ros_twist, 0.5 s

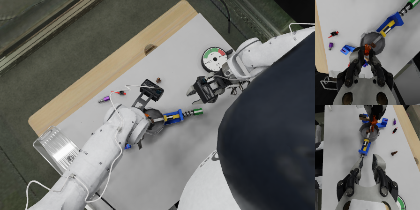R 271 -133 118, 14 81 -57, 98 -17 0, 27. L 323 32 107, 6 -25 -97, -95 -31 2, 11. Camera 189 84 1082, 14 -12 -98, -63 -78 0

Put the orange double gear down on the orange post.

right_twist: {linear: {x: 0.000, y: 0.000, z: 0.000}, angular: {x: 0.00, y: 0.00, z: 0.00}}
right_gripper: {position: 0.026}
left_twist: {linear: {x: 0.001, y: 0.001, z: -0.022}, angular: {x: -0.01, y: 0.00, z: 0.00}}
left_gripper: {position: 0.000}
